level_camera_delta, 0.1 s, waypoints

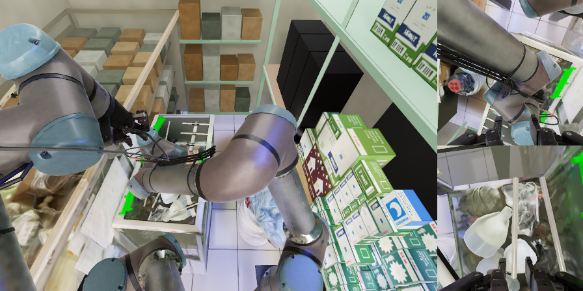R -251 862 535, 0 100 0, -98 0 22, 26. L -209 411 385, 13 92 38, -94 24 -26, 36. Camera 894, 1 75 66, 100 -1 0

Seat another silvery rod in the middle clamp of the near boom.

R501515499500500500499 L499501500500500500499
